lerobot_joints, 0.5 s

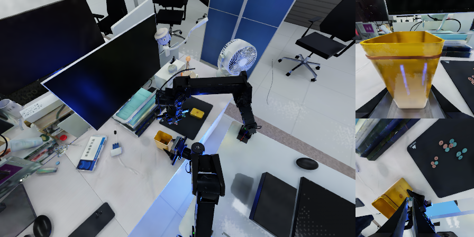R joints 33 120 118 -75 -3 66, 373 -44 133, 12 15 -98, -52 -83 -19, 10. L joints -59 127 43 72 -64 -12, 342 41 38, 98 12 -15, 12 -99 0, 58. Camera 153 222 735, 29 -44 -85, -83 -55 0
{"right_j1.pos": 33.0, "right_j2.pos": 119.9, "right_j3.pos": 118.2, "right_j4.pos": -75.4, "right_j5.pos": -3.4, "right_j6.pos": 65.8, "right_grip.pos": 11, "left_j1.pos": -58.5, "left_j2.pos": 127.1, "left_j3.pos": 43.4, "left_j4.pos": 71.6, "left_j5.pos": -64.1, "left_j6.pos": -11.5, "left_grip.pos": 66}

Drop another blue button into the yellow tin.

{"right_j1.pos": 41.8, "right_j2.pos": 122.1, "right_j3.pos": 122.1, "right_j4.pos": -70.0, "right_j5.pos": -0.8, "right_j6.pos": 84.0, "right_grip.pos": 0, "left_j1.pos": -58.4, "left_j2.pos": 127.5, "left_j3.pos": 43.4, "left_j4.pos": 70.4, "left_j5.pos": -63.1, "left_j6.pos": -11.4, "left_grip.pos": 20}
